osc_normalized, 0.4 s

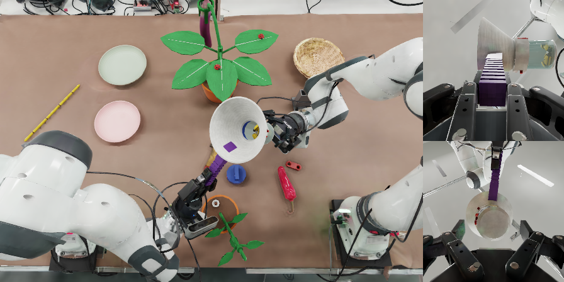R 203 -139 341, -45 68 58, -81 -58 6, 83. L 82 27 364, 51 -50 70, 33 -64 -70, 23. Camera -84 17 1053, 35 1 -94, 0 -100 -1

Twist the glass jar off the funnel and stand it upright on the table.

[0.003, -0.034, 0.065, 0.125, 0.134, -0.013, -0.92, -0.001, -0.006, -0.002, 0.000, 0.000, 0.000, 0.99]
